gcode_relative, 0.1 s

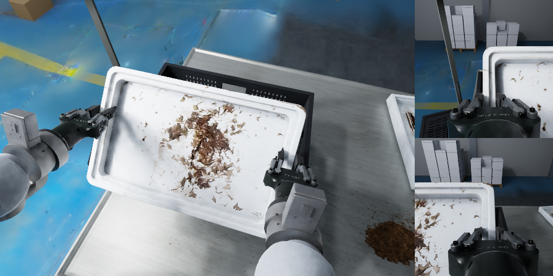R 500 -219 405, 91 1 -40, 2 -100 1, 27. L 494 227 402, 92 2 -40, 2 -100 0, 27. Camera 184 -133 869, 53 17 -83, 31 -95 0

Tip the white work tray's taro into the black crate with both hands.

T1 G91 G1 X-6.2 Y0.4 Z-10.4 A-0.1 B4.1 C-0.1 S0.0
T2 G91 G1 X-5.9 Y0.6 Z-10.5 A-0.1 B4.1 C-0.1 S0.0
